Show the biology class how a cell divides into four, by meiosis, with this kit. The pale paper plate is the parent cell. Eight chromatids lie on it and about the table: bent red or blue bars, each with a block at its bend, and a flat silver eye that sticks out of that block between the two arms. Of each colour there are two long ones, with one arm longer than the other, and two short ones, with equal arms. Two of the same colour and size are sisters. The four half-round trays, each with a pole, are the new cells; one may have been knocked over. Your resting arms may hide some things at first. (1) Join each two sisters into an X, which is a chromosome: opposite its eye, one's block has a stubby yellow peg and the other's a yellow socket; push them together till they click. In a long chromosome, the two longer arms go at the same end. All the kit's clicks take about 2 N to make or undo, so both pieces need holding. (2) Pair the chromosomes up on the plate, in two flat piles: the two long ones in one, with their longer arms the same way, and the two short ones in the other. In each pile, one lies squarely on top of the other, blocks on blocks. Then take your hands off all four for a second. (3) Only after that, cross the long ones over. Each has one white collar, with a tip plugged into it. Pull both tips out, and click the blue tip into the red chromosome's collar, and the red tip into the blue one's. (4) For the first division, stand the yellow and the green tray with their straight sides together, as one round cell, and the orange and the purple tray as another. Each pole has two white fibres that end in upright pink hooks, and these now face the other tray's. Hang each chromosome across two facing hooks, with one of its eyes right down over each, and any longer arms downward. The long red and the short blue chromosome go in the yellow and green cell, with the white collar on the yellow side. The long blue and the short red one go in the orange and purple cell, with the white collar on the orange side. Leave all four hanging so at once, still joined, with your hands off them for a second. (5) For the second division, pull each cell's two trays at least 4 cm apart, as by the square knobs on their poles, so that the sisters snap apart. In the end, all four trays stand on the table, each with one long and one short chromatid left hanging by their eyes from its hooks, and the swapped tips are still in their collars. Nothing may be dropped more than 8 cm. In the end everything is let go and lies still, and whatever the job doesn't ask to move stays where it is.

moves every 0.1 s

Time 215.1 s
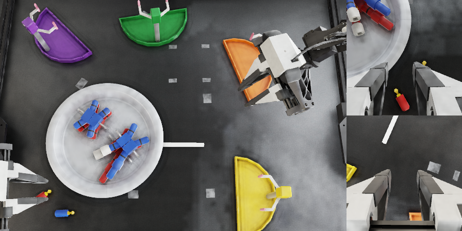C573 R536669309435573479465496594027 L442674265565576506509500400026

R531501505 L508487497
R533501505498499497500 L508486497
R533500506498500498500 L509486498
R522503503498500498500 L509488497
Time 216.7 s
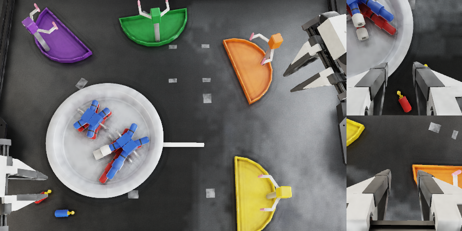C573 R556665315436574479465496593027 L443671267565576506509499400026

R502505497497500499500 L508490496
R501506497497500499500 L508490497
R501505498497500499500 L506493497
R501506498497500498500 L504496498
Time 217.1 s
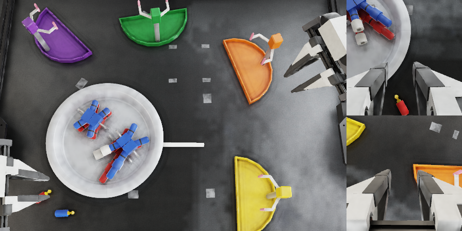C573 R556666315436574479464496593027 L445668266566575505509498400026

R500505498497500499500 L502498499
R500504499
hold
hold
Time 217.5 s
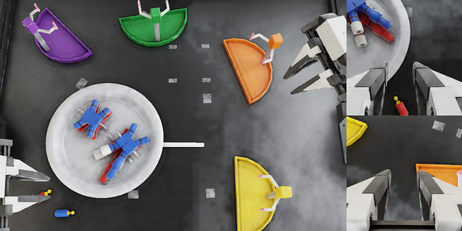C573 R556667314437574477464498593027 L445668266566575505509498400026

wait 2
R492502498500498499500
R484503497500496499500
R471505495501492500500
R462505495502490500500
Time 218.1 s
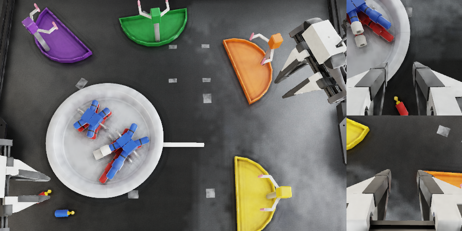C573 R551670313439575473460500592027 L445668266566575505509498400026

R470502497502492500500
R468501497502492501500
R464502498503491501500
R458504495503489501500
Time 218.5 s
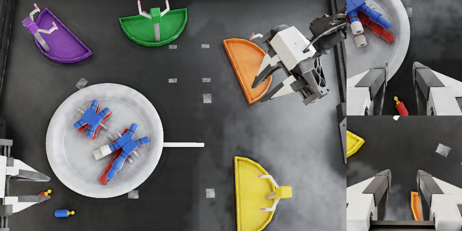C573 R541673311443576468451500587027 L445668266566575505509498400026

R456503493503488501500
R456503494503489501500
R457503494503489501500
R456503494503488501500
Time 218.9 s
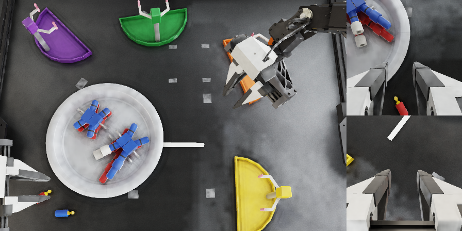C573 R527676309449577462440500580027 L445668266566575505509498400026

R455503493503488501500
R456502493503488501500
R456501492503488501500
R456501492503488501500
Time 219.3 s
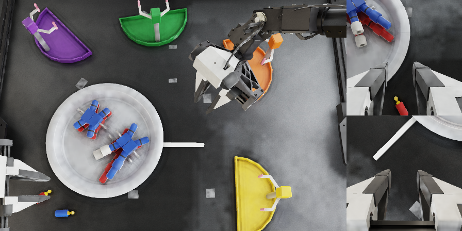C573 R513681307456578456430500571027 L445668266566575505509498400026

R457500493503488501500
R457500492503488501500
R456499492503488502500
R456498492503489502500
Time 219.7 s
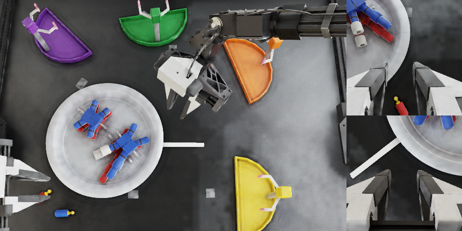C573 R500685305463580452421501561027 L445668266566575505509498400026

R458497492503489502500
R462496492502490502500
R467493493502491502500
R478489495502494503500
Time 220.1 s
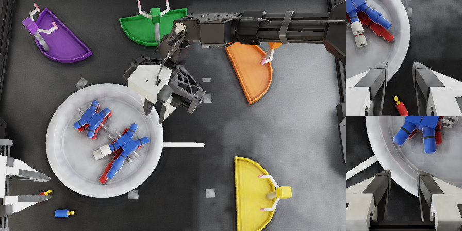C573 R489688303470580448415502553027 L445668266566575505509498400026

R480487495503495503500
R481488496503496503500
R480488495502496503500
R482486494502496504500
